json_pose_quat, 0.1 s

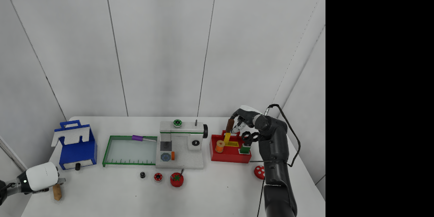R 608 -287 166, 3 69 -73, 100 -7 -3, 31, tips -60 126 174, -54 181 166, -41 122 106, -59 127 97, -85 124 93. L 401 457 44, 29 17 -94, 47 -88 -1, 42, tips -5 121 187, -5 183 181, 5 124 115, 24 130 113, 45 130 116. Camera 9 5 828, 74 1 -67, 0 -100 -1
{"right": {"position": [0.608, -0.287, 0.166], "rotation": [0.263, -0.684, -0.629, -0.261], "gripper": 0.031, "thumb": [-0.060, 0.126, 0.174], "index": [-0.054, 0.181, 0.166], "middle": [-0.041, 0.122, 0.106], "ring": [-0.059, 0.127, 0.097], "little": [-0.085, 0.124, 0.093]}, "left": {"position": [0.401, 0.457, 0.044], "rotation": [0.046, -0.956, -0.239, -0.164], "gripper": 0.042, "thumb": [-0.005, 0.121, 0.187], "index": [-0.005, 0.183, 0.181], "middle": [0.005, 0.124, 0.115], "ring": [0.024, 0.130, 0.113], "little": [0.045, 0.130, 0.116]}}

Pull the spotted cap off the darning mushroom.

{"right": {"position": [0.610, -0.287, 0.171], "rotation": [0.262, -0.678, -0.633, -0.267], "gripper": 0.038}, "left": {"gripper": 0.049, "thumb": [-0.005, 0.122, 0.187]}}
